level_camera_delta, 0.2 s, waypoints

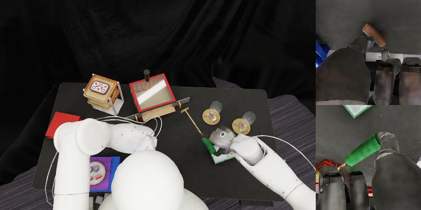R 238 1034 331, -5 99 12, 49 13 -86, 80, tips -59 -53 202, -60 -148 199, -28 -76 99, -8 -78 93, 10 -84 81. L -39 1106 207, 0 100 0, 64 0 -76, 26, tips -43 82 198, -41 116 198, -19 77 101, 2 79 94, 20 86 84. Camera 1165, -1 89 46, 100 1 0

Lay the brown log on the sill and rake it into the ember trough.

R500500500500500500457t500500500i500500500r500500500 L500500500501501500503t500501500i500500500
